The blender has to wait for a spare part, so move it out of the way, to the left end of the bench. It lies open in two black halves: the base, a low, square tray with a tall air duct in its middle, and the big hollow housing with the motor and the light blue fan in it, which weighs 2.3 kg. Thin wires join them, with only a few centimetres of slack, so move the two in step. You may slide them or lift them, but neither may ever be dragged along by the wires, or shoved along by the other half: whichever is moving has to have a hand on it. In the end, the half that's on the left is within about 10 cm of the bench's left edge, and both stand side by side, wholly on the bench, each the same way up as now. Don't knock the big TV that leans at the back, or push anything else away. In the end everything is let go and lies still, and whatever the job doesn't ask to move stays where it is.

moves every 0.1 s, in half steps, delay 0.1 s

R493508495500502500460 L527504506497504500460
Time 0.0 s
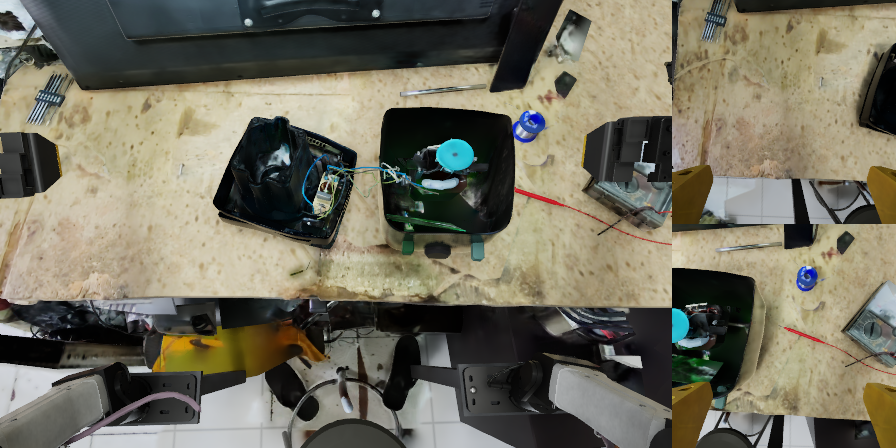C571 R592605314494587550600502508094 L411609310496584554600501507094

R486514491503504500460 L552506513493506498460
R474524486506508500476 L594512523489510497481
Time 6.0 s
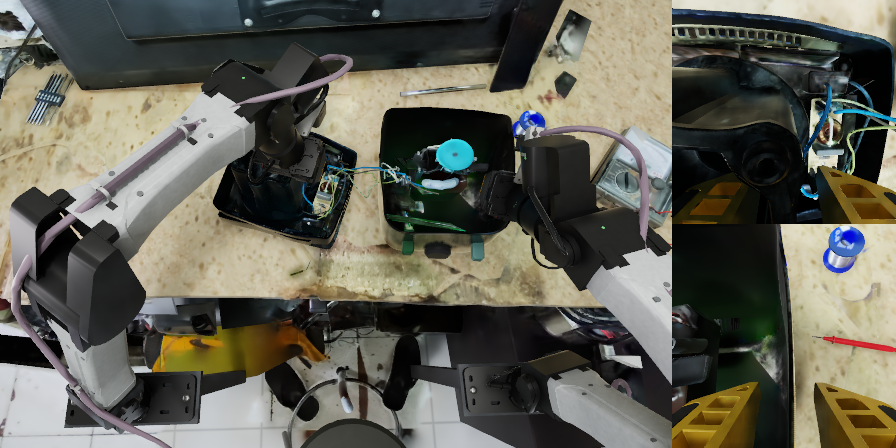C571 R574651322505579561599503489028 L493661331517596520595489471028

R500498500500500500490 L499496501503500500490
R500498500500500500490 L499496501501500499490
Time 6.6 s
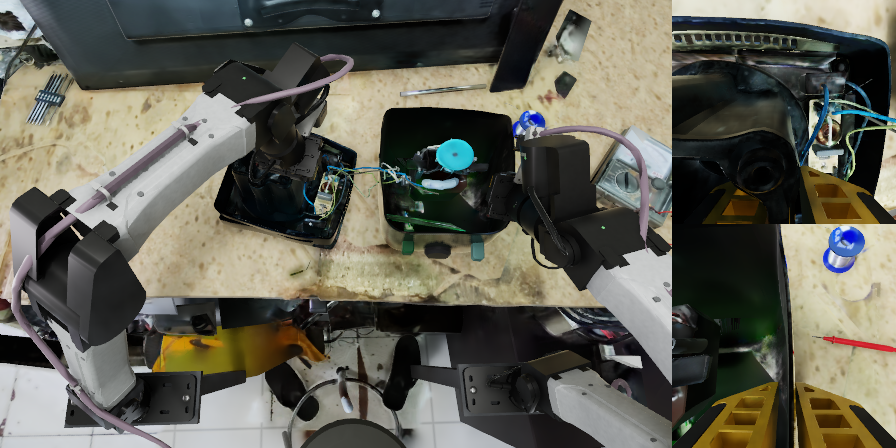C571 R574651322504579561599503489006 L494661331518596520595488471011

R503498500501500499495 L497496500501500501495
R500498500501498499495 L497498500501500501495
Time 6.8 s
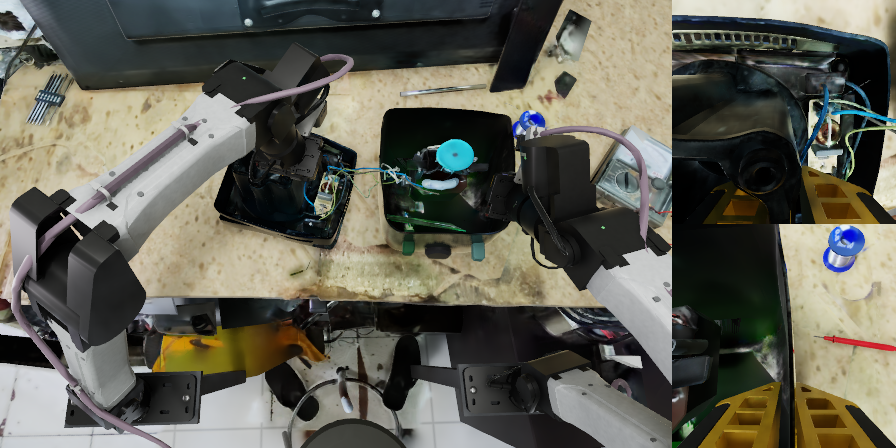C571 R574651322505579561599503488005 L494661331518596520595488472010

L499498501501500501505
hold
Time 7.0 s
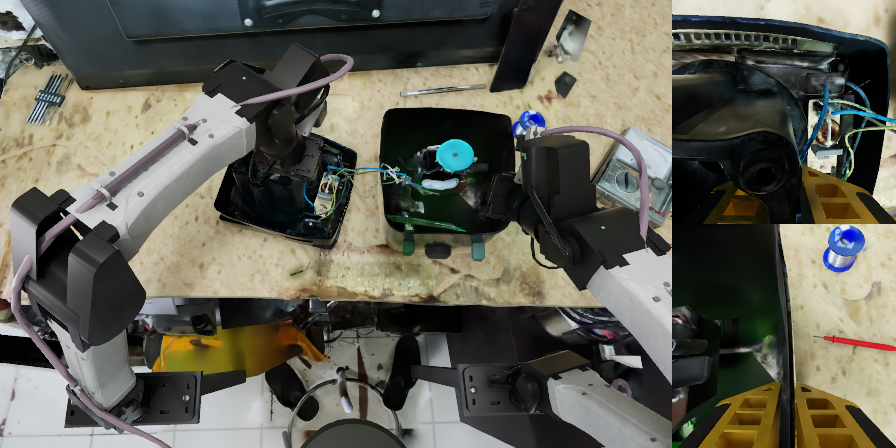C571 R574651322505579561599503488005 L494661331518596520595488472010

R475498499500490506505 L497468511506500497500
R448496496498482513500 L496440520510500493500
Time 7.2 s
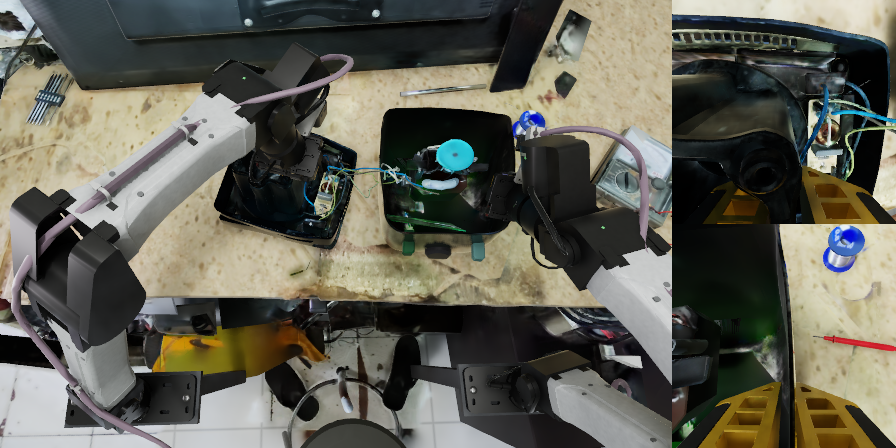C571 R574651322505579561599503488005 L494661331518596520595488472010

R424496493498478515500 L482440525510500493500
R403496491496476517500 L470446530512500492500
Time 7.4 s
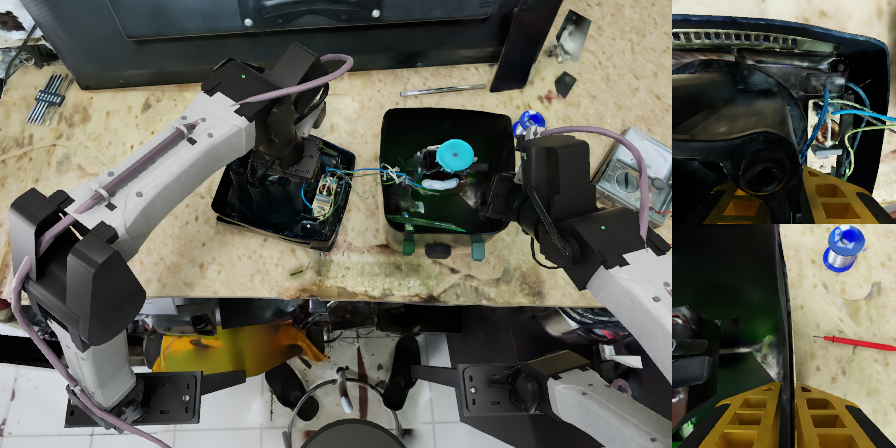C571 R574651322507579561599501487005 L492660330517597517595488472010

R373494488495474521500 L447450534515498492500
R345494486494470529500 L429452529515498492500
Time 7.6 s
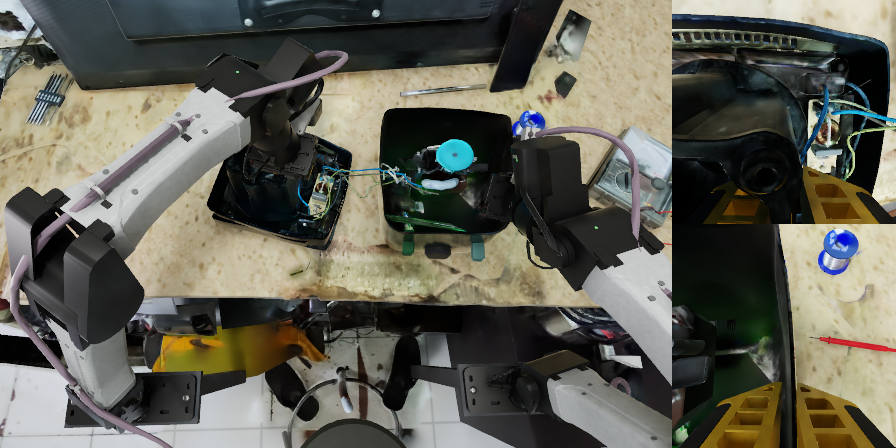C571 R571650322510579561599498487004 L488660332517597518596488473010

R327494484493466534500 L421452520515498492500
R325494480490466533500 L421452514515498492500
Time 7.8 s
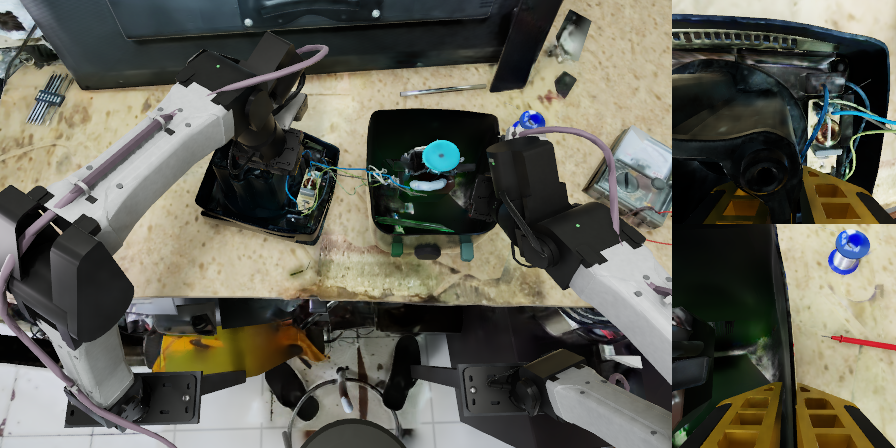C571 R565651322507579561599499489004 L482659333517597518596488474010

R335492479490470531500 L422458512513500494500
R341490479491474529500 L407482511508498500500
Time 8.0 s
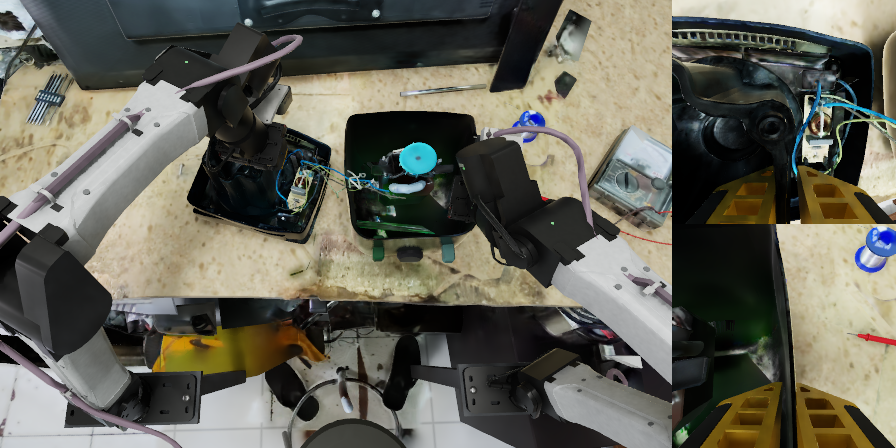C571 R558651322505579561600499493004 L480653333523595523595484472008

R344490479491478529500 L392502509503494506500
R344490476491478529500 L390506500501494507505
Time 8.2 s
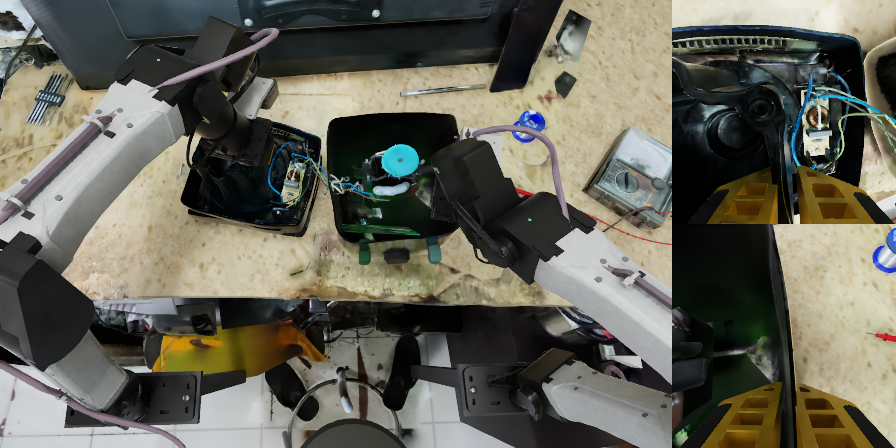C571 R549651322504579561600499495004 L472653334523595523595483473008

R344490476491480529500 L393502497502494509500
R345490475491480529500 L390500497502492509500
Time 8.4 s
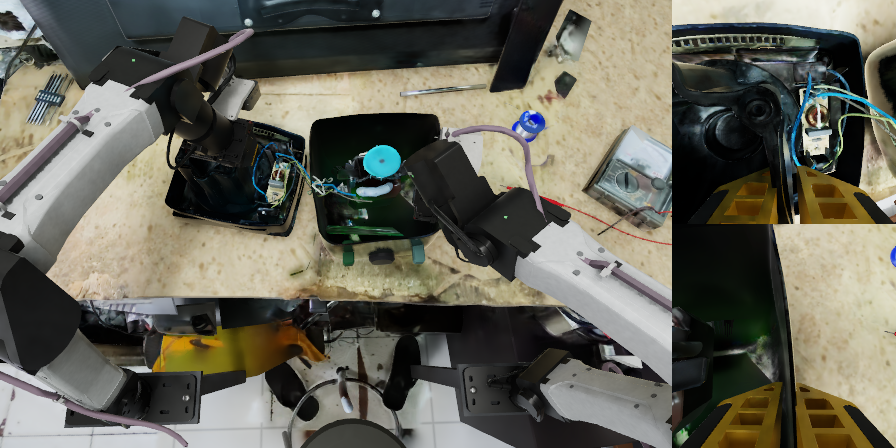C571 R543651322503579561600499496004 L466654333524595522595483473008

R344490474491482529500 L387500497502492509500
R346490472493482528500 L384502494504492510500
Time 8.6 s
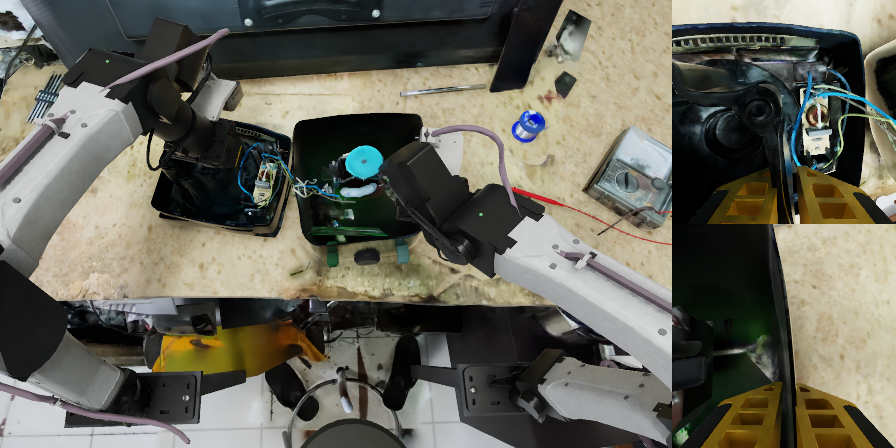C571 R538651322503580561600499497004 L461653332524594523595482474008

R344488471492482526500 L386502493504492510500
R346490470490484528500 L384502491502492511500
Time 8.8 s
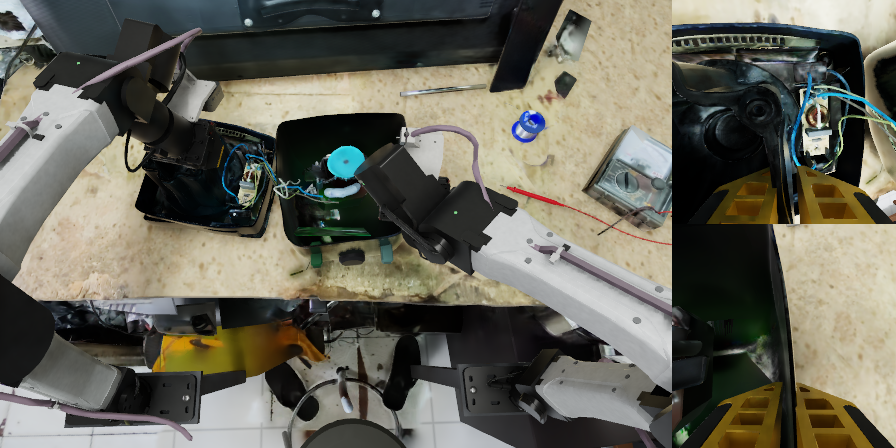C571 R530651321502580561600499498004 L452653332524594523595482476008

R346488470492484526500 L387502491502492511500
R347488468492484526500 L387502489502494511500
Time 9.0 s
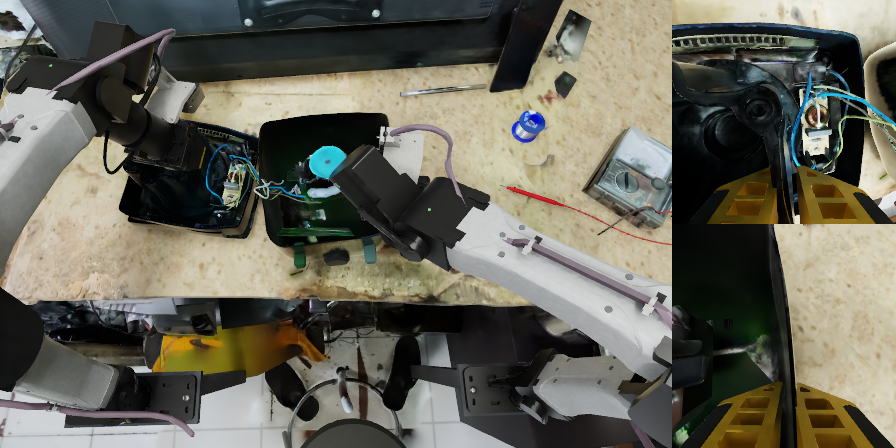C571 R525651322502580560600499499004 L447653331524594524596482477008

R347488465492484526500 L387502486502494511500
R347490465492484526500 L387502486502494511500
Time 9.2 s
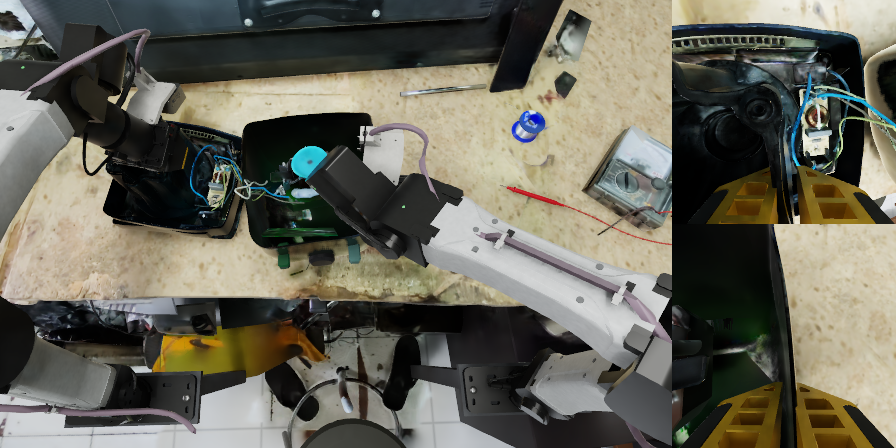C571 R518651322501580560600499500004 L440653331524594525596482478008

R348490463493484525500 L385504483501494513500
R348490460493484525500 L388504483501494513500
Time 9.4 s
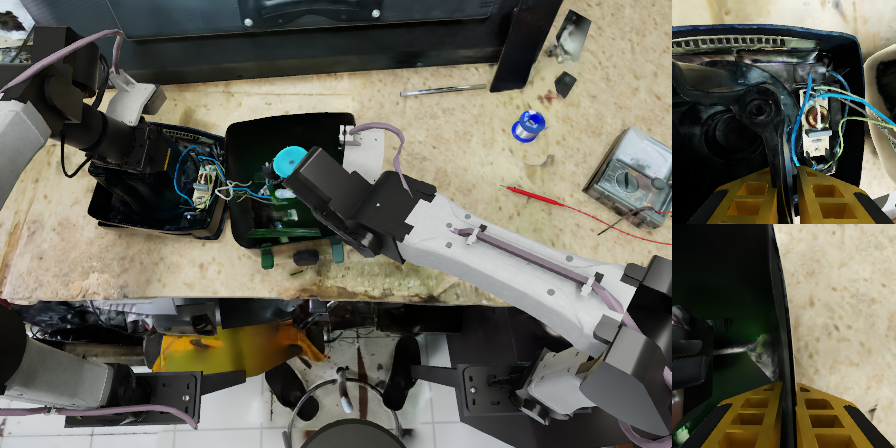C571 R510651322500580560600499501004 L432653330524594525596481480008

R349490458493484525500 L386504481499494514500
R351490457493484525500 L386504481499494514500
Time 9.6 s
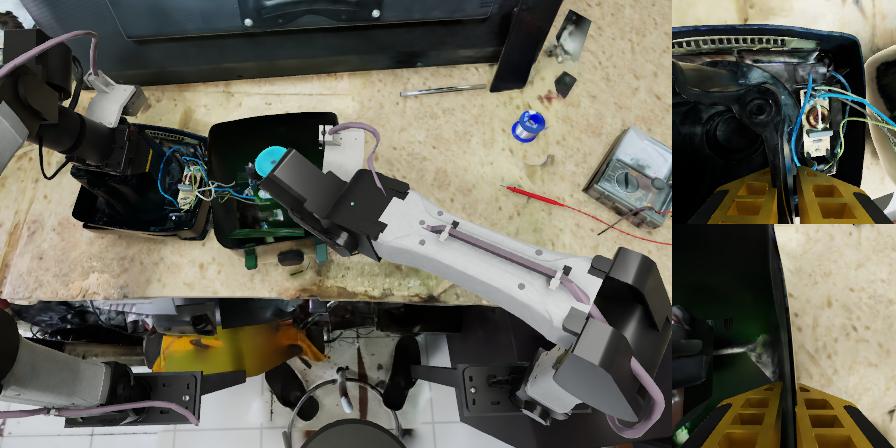C571 R504651322500580561600499502004 L424653328522594525597482481008

R349490456493486525500 L389502484501496513500
R349492453492486524500 L394500488502496511500
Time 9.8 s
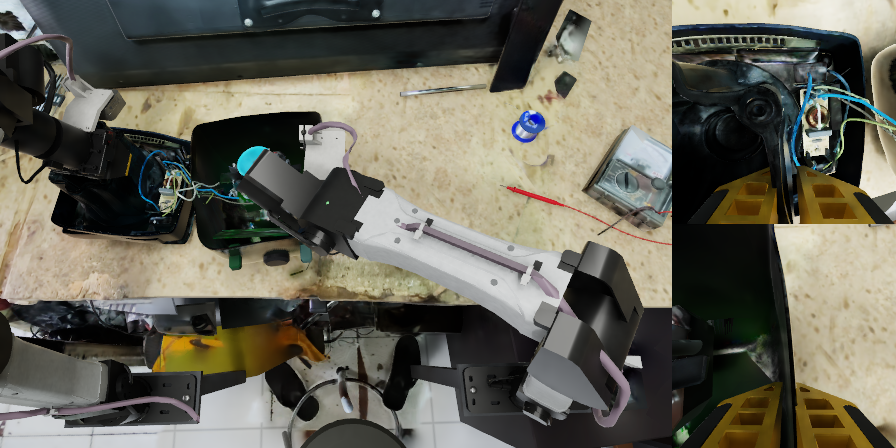C571 R499651322499580560600499502004 L418654327520595525597484483008

R349490453492486524500 L403498491502498509500
R351490451493484525500 L407496495503500506500
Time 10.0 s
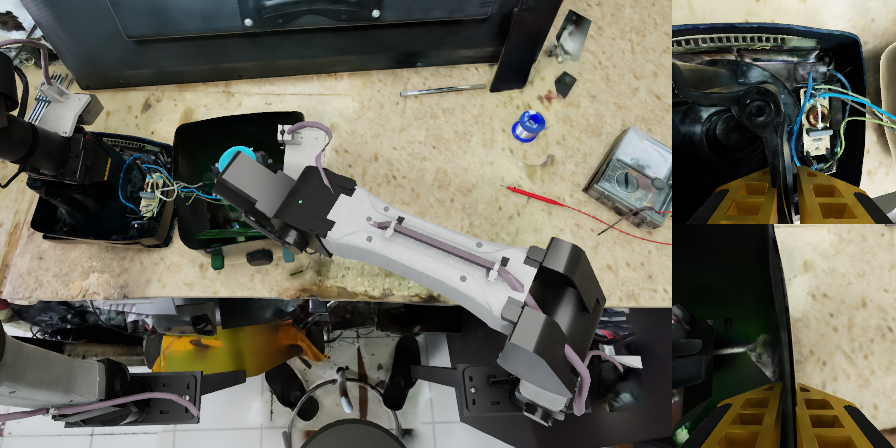C571 R492651322499580560600498503004 L411655325519595525598485485008

R351492449493484525500 L405492499505498506500
R353492447493484522500 L397494499505498506500
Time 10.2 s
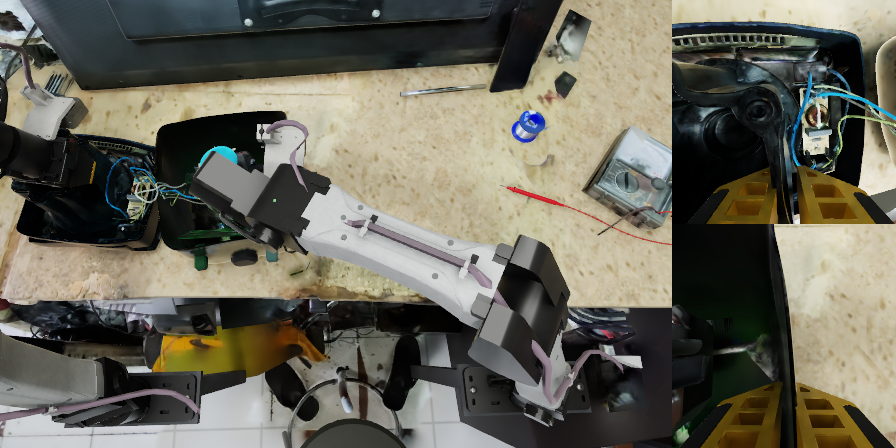C571 R485651322498580560600499504004 L405654324519595525598484485008

R361494445493486522500 L405494499504498507500
R370494445493486522500 L414492500504498507500
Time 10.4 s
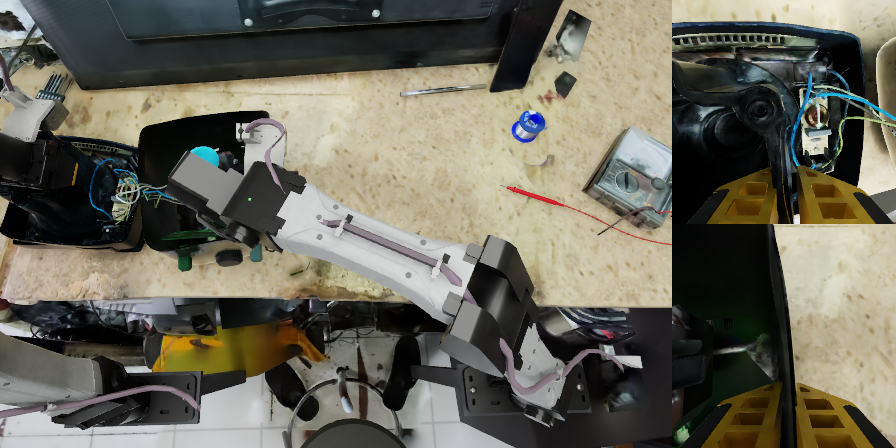C571 R477651322498580560600499506004 L397655323519595525598484486008

R391494445493486522500 L431498501504500507500
R402496445493488522500 L440504503504498507500
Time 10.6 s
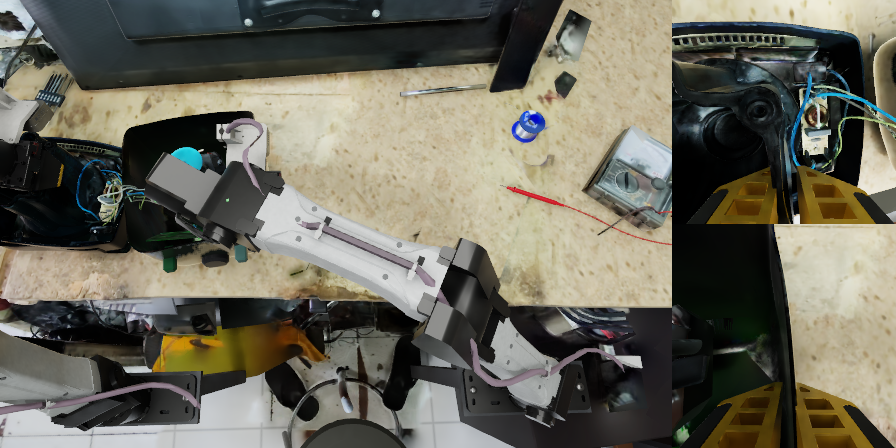C571 R474651322497580560600499506004 L394655323519595525598484486008

R433496458496492517500 L455526501500498506500
R456496472501498513500 L462546499495498507500
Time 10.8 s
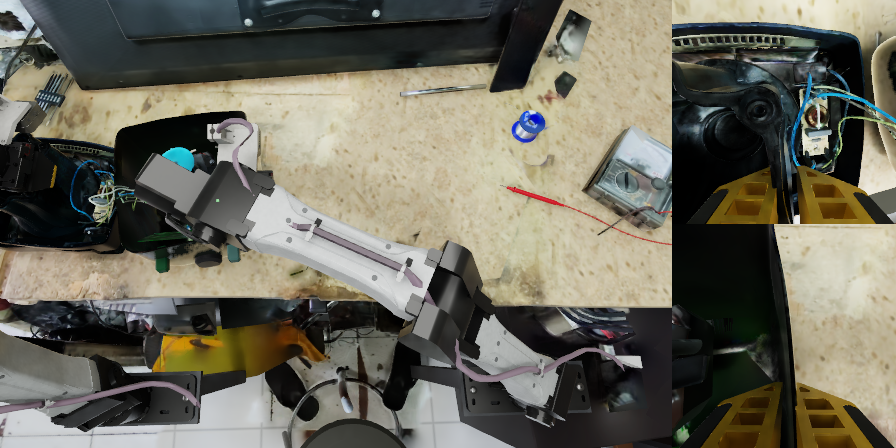C571 R472651322497580560600499507004 L393654323519595526598484486008

R460496471501498513500 L462546499495498507500
R459498470499496514500 L462544497495498507500
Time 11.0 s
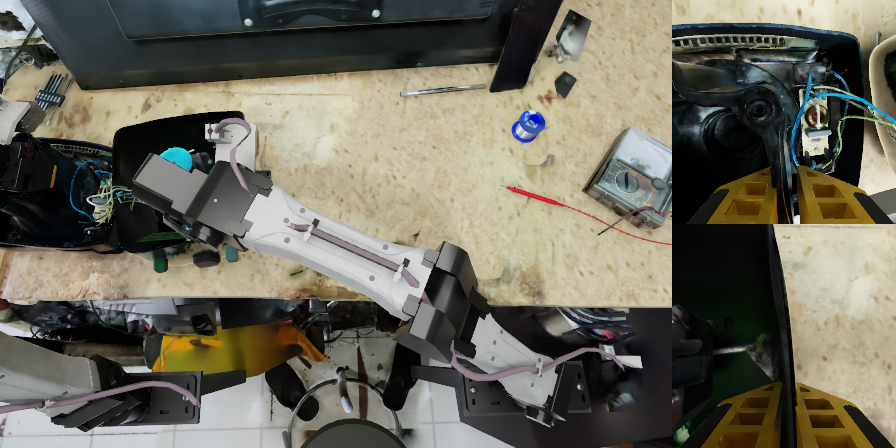C571 R472651322497580560600499507004 L394655323519595526598484486008

R458498468498496513500 L462544497495498507500
R459498470498496513500 L462544497495498507500
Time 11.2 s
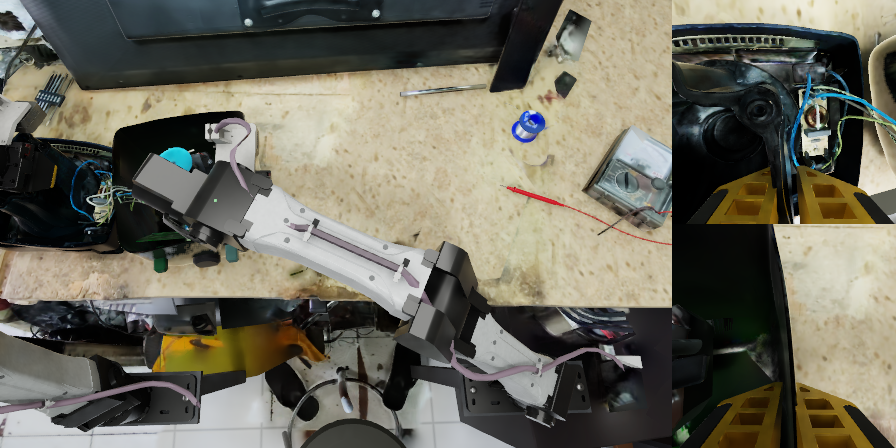C571 R472651322497580560600499506004 L394655323519594526598484486008

R458498468499496514500 L462544497493498507500
R459498470499496514500 L462544497493498507500
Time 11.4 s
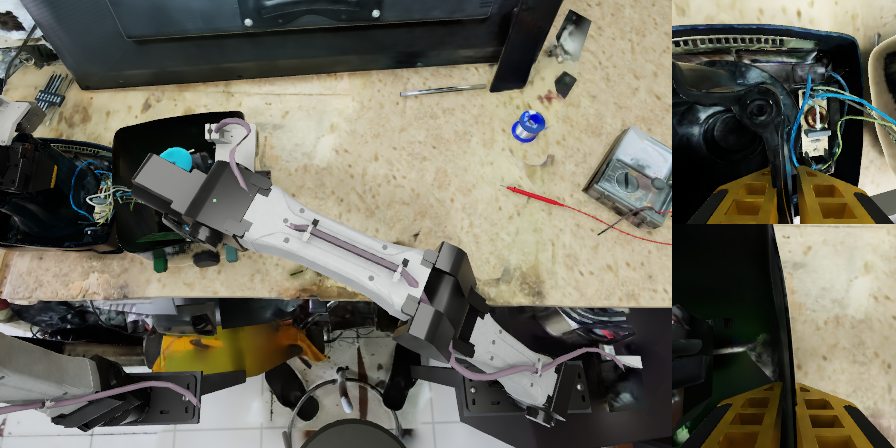C571 R472651322497580560600499506004 L394655323519594526598484486008

R459498470498496513500 L460544498493498507500
R459498470498496513500 L460544498493498507500
R459498470499496514500 L460544498493498507500
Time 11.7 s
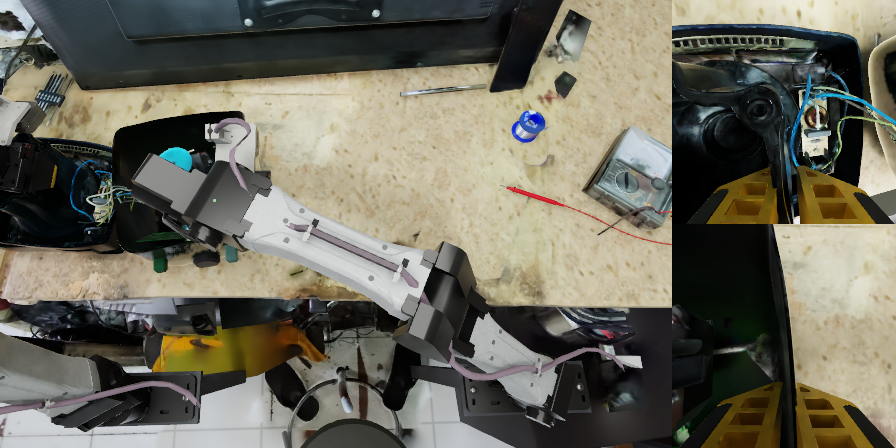C571 R472651322497580560600499506004 L394655323519594526598484486008

R459498470499496514500 L460544498493498507500
R459498470498496513500 L460544498493498507500
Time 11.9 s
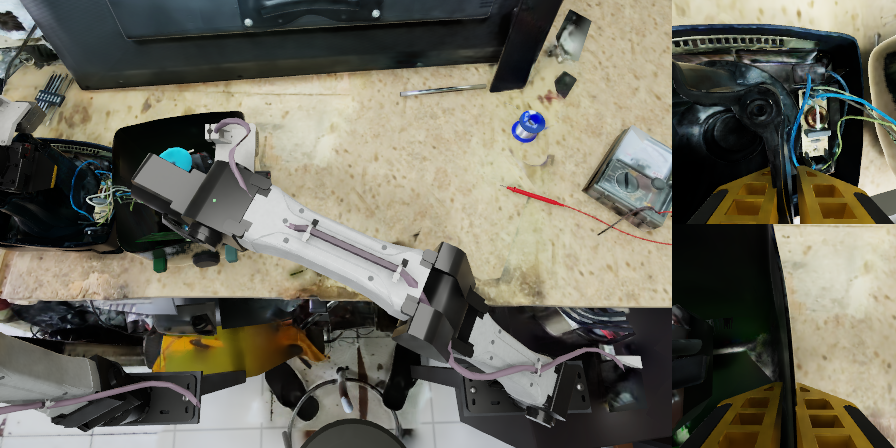C571 R472651322497580560600499506004 L394655323519594526598484486008

R456498469499496514500 L466524493494498508500
R453498469499496514500 L471506486495500507500
R449498471499494514500 L461506481495502507500
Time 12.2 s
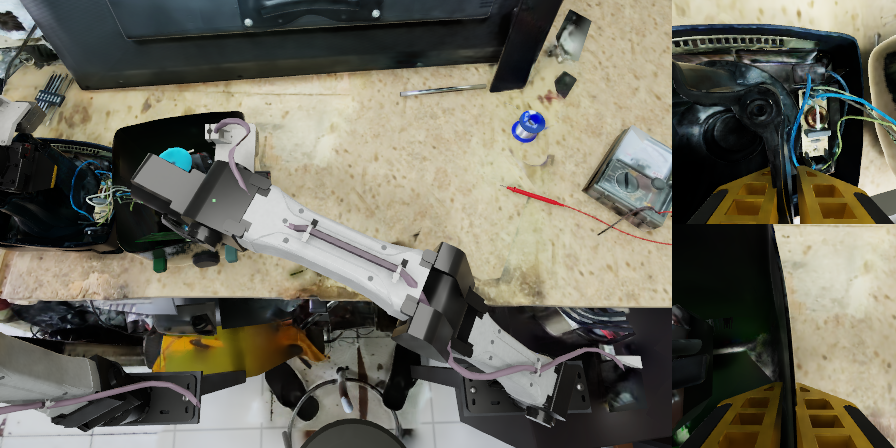C571 R472651321498580560600499506004 L394655323519594526598484486008

R443498470499494514500 L450506478495504507500
R439498469499494514500 L440506473495506507500
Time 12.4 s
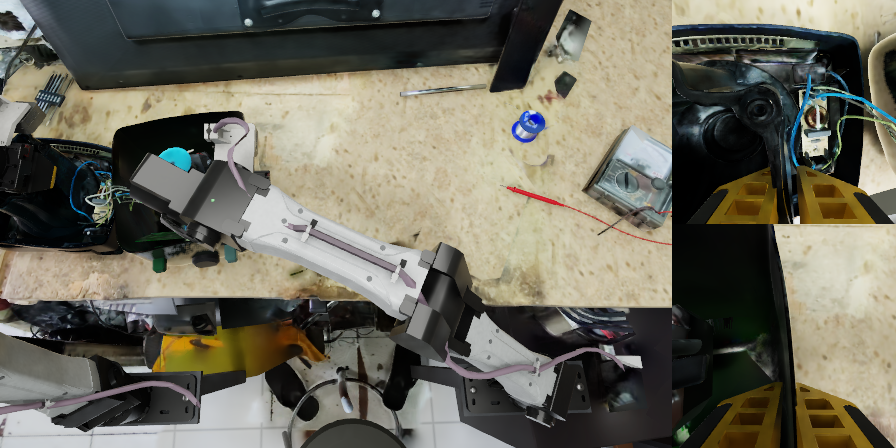C571 R472651322498580559600498506004 L393654321520594526597484484008

R436500468499496514500 L436508474495506507500
R438500467501496516500 L440508481497504508500
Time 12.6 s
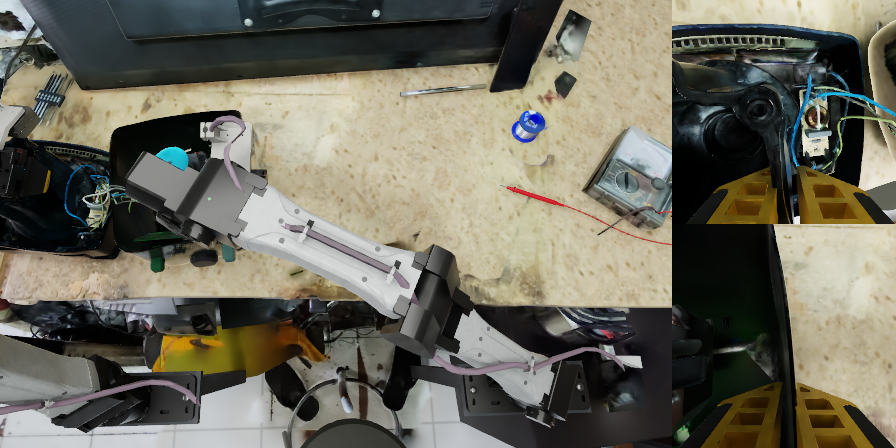C571 R471650322498580559600497506004 L391654320521594525597483482008

R441502467501496516500 L446510484495502510500
R445500466501496516500 L452510489495500510500
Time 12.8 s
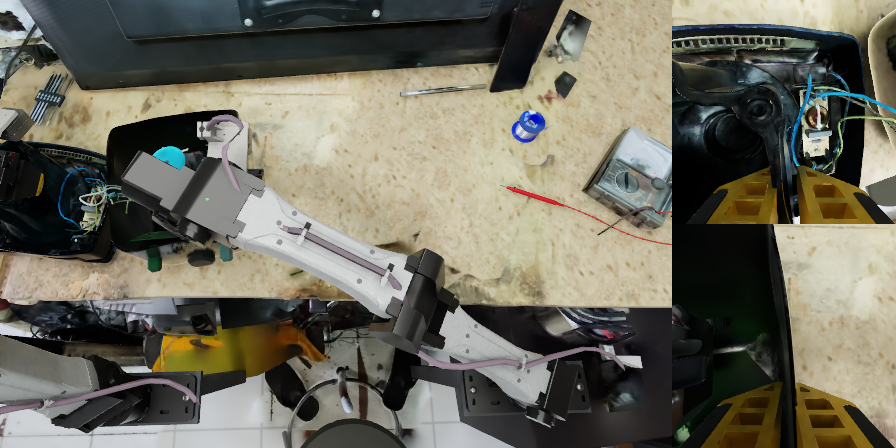C571 R469651322498580559600498506004 L390654319522594525596483480008

R448500466499496514500 L457510491495498510500
R449498465499496514500 L458510492495496510500
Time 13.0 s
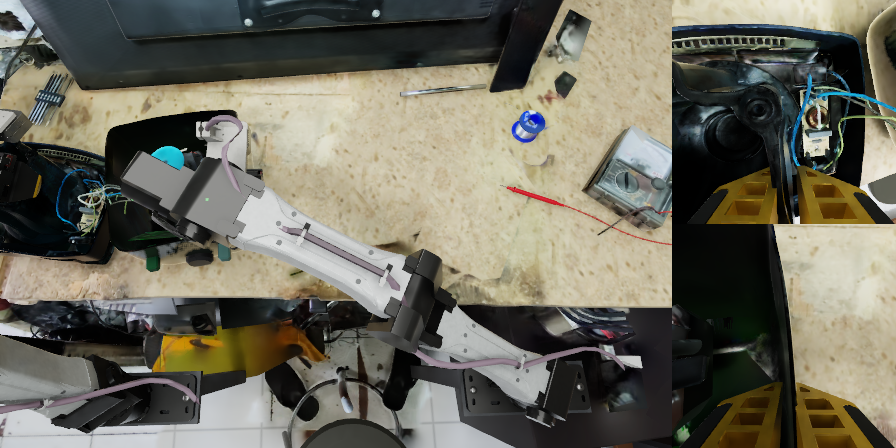C571 R469651322497580559600499506004 L389654318522594525596483478008

R451498466501496513500 L459510494495494510500
R449498465501496513500 L461510495495494507500
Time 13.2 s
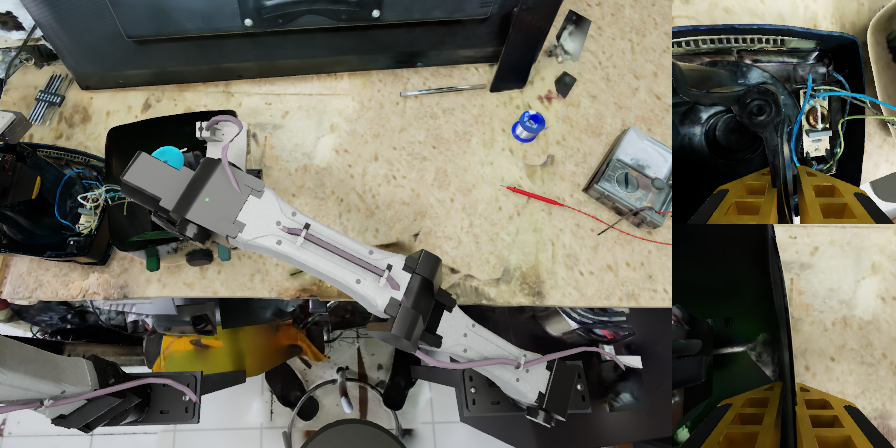C571 R469651322497580559600499506004 L389654318522594525596483478008

R451498466499496514500 L462510497495494507500
R451498466499496514500 L465510497495494507500
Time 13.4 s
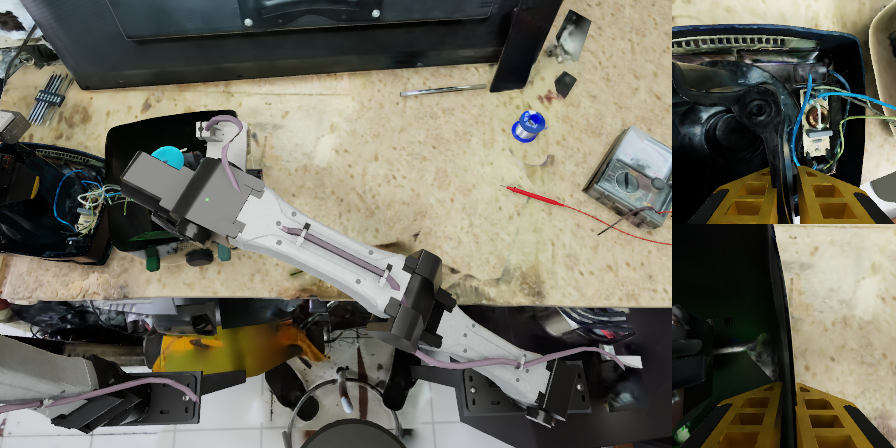C571 R469651322497580559600499506004 L388654318522594525596483478008

R449498465501496513500 L469510496497494508500
R449498465501496513500 L469510496497494508500
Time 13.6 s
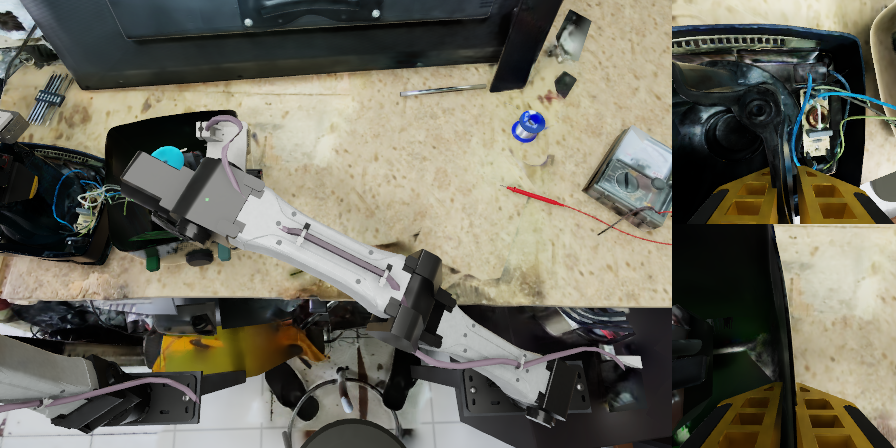C571 R469651322497580559600499506004 L388654318522594525596483478008

R449498465501496513500 L469510496495494507500
R475500482502496509540 L485506498498496504540
R500500497501498501540 L500500500500500500540
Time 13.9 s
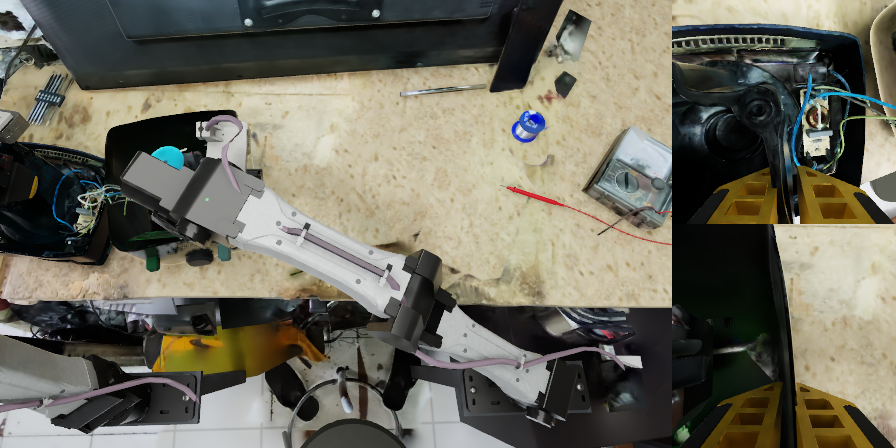C571 R468651322496580560600500507024 L387655318521595524596484478027

R507498496501500499526 L504496502501500499523
R507494493501500499507 L512492505503502494500
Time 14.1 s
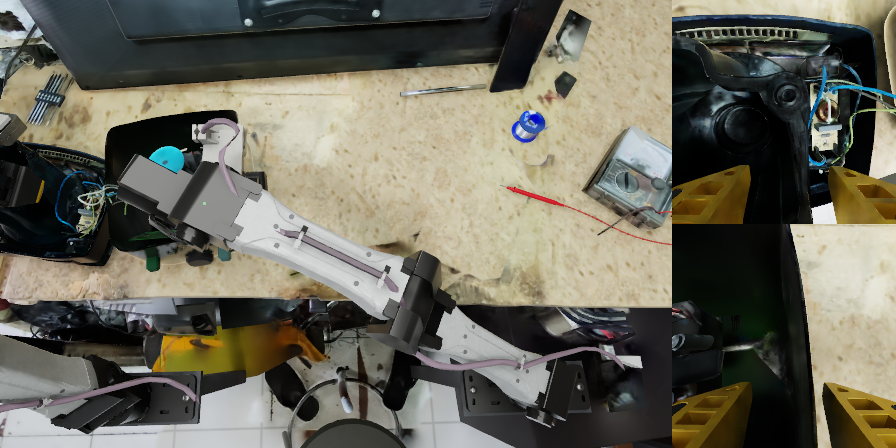C571 R468653321496581559600498508046 L386655317519595523597486479049

R508460482 L507474502506500495500
R506444471504502504500 L503458500510500493500
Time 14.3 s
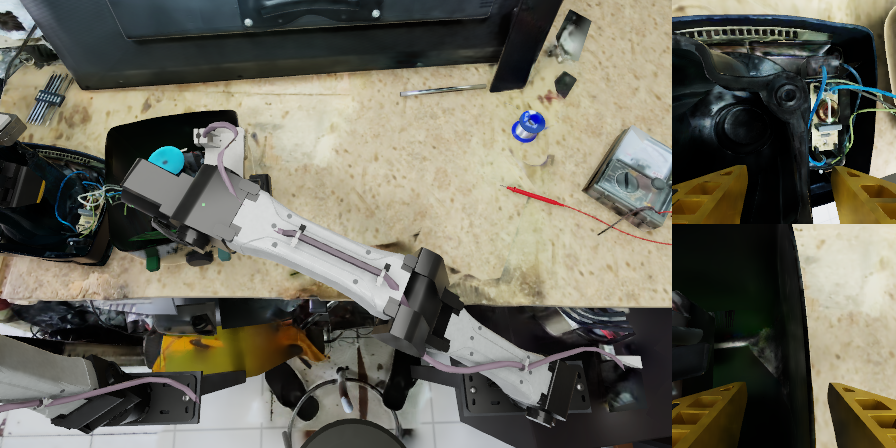C571 R469653321498581559600497508049 L386655317520595523597485479050

R505418452504502507500 L494432500516500494500
R499394442508502515500 L492410500522500494500
